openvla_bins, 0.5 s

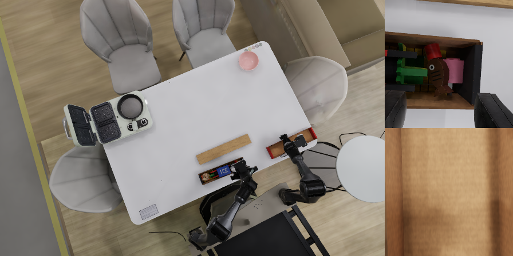R 603 101 1475, 35 -4 94, 41 90 -12, 82. L 280 236 1356, 2 -22 98, 92 -38 -10, 43. Camera 1497, -1 -15 -99

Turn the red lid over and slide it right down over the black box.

128 127 129 129 127 128 211 128 128 128 128 128 128 135
